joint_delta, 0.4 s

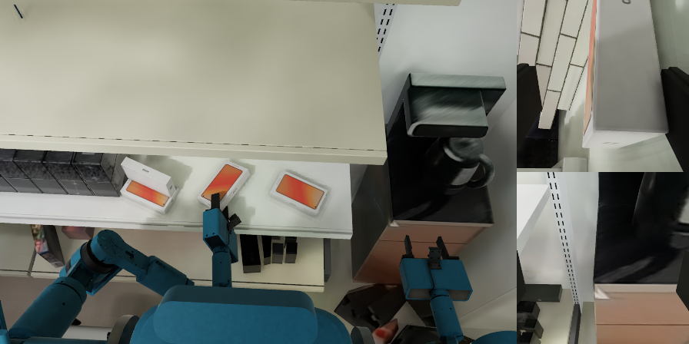R joints 68 -89 75 115 -31 -29 -152, 379 -418 130, 93 1 -36, 1 -100 1, 72. L joints 38 95 43 -76 9 101 -63, 496 110 45, 96 13 -25, -20 -33 -92, 54. Camera -48 -29 1257, 47 3 -88, 5 -100 0

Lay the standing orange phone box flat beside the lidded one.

L510515501498498519503501
